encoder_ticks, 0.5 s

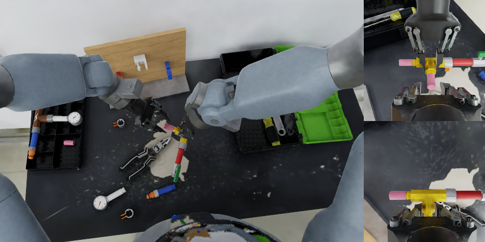R joints -119 -70 66 115 -69 24 -4, 378 -13 99, 11 29 -95, -93 38 1, 24. L joints 119 72 -51 -95 -74 -19 38, 397 31 114, -22 -53 -82, -92 38 0, 39. Camera 111 15 940, 34 -4 -94, -12 -99 0
690,1249,2803,3359,1269,2315,1998,24,3407,2862,1471,965,1203,1833,2482,39

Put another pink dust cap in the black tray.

690,1249,2803,3359,1269,2315,1998,0,3412,2855,1463,966,1209,1839,2483,0
